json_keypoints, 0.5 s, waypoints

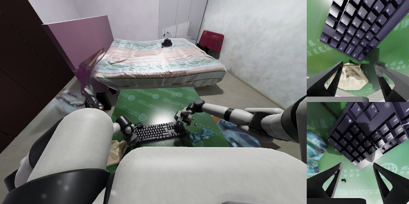R 475 -165 43, -2 -1 -100, 55 83 -2, 82. L 327 223 47, 1 -2 -100, -71 -71 1, 83. Base. Camera 63 57 695, 71 1 -71, 1 -100 -1
{"right": {"points": [477.4, -164.1, 162.9, 447.2, -207.7, 43.8, 503.7, -122.9, 42.1]}, "left": {"points": [325.9, 225.4, 167.0, 291.0, 186.2, 47.4, 363.8, 258.9, 46.6]}, "base": [0.0, 0.0, 0.000]}

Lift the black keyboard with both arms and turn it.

{"right": {"points": [479.1, -164.3, 164.6, 448.8, -208.5, 45.3, 506.6, -122.0, 44.0]}, "left": {"points": [325.8, 225.4, 167.0, 290.5, 185.7, 47.4, 364.3, 259.5, 46.7]}}
